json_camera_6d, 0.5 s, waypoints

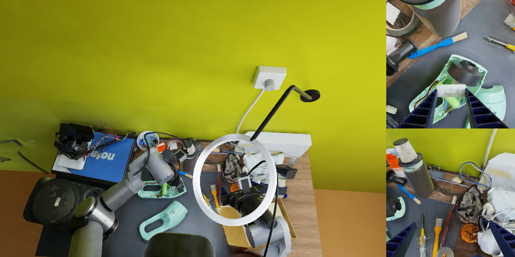R 167 221 1153, -26 -41 88, 96 -24 17, 103. L -93 215 1252, 15 29 95, 74 61 -30, 41. Camera 1340, 2 -46 -89
{"right": {"position": [0.167, 0.221, 1.153], "rotation": [-0.144, -0.882, -0.449, 0.956, -0.241, 0.168], "gripper": 0.103}, "left": {"position": [-0.093, 0.215, 1.252], "rotation": [0.660, -0.742, 0.120, 0.736, 0.606, -0.300], "gripper": 0.041}}

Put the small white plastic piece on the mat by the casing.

{"right": {"position": [0.167, 0.268, 1.134], "rotation": [-0.329, -0.830, -0.451, 0.833, -0.480, 0.275], "gripper": 0.103}, "left": {"position": [0.014, 0.268, 1.256], "rotation": [0.936, -0.342, -0.081, 0.277, 0.859, -0.432], "gripper": 0.034}}
